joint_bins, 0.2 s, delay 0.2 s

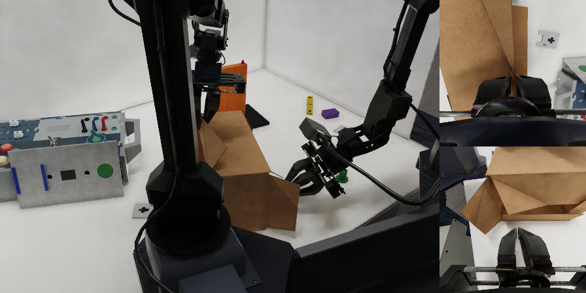R joints 62 22 64 -14 -49 1, 126 37 53, 19 79 -59, 97 -24 -1, 0. L joints -30 -10 35 7 67 -20, 246 181 187, 0 12 -99, 25 96 11, 3. Camera -395 415 586, 76 -33 -56, -39 -92 0

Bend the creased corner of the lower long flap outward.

124 118 129 124 136 130 0 128 128 128 128 128 128 0
